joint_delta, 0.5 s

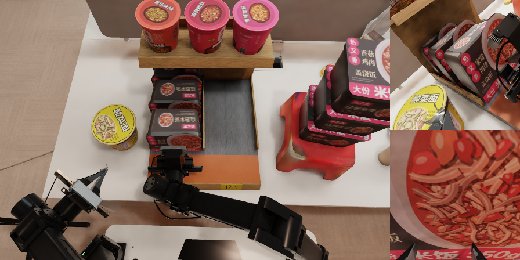R joints 69 126 84 -3 60 40, 321 118 73, 92 1 -38, 2 -100 2, 44. L joints 56 48 37 -67 83 110, 211 298 213, 82 -56 -14, -54 -68 -49, 0. Camera 60 46 873, 39 1 -92, 3 -100 0

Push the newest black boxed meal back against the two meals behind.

R486510512515502475501
